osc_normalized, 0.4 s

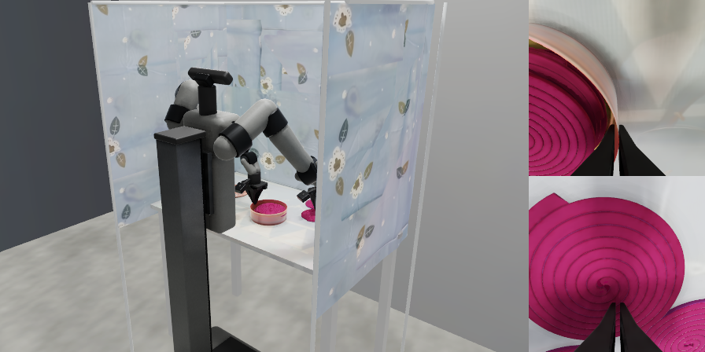R 499 -120 19, 6 13 -99, 34 93 14, 3. L 329 95 57, 0 -1 -100, 1 100 -1, 3. Camera -1073 -1116 852, 72 60 -34, 64 -77 0

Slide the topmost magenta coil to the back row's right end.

[-0.261, -0.016, -0.041, -0.003, 0.005, -0.001, 0.93, 0.000, 0.000, 0.000, 0.000, 0.000, 0.000, 1.00]
